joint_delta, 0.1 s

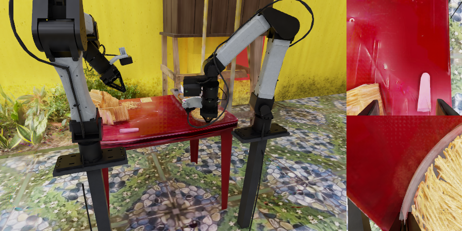R joints 71 84 40 -48 23 7, 127 -143 23, 35 -17 -92, 83 -40 38, 3. L joints -7 71 60 -72 35 77, 199 189 171, 4 -59 -81, -100 -7 0, 44. Camera -598 231 395, 88 -27 -40, -29 -96 0

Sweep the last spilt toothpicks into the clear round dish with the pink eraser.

R504522503516491504515 L522497527453569538501
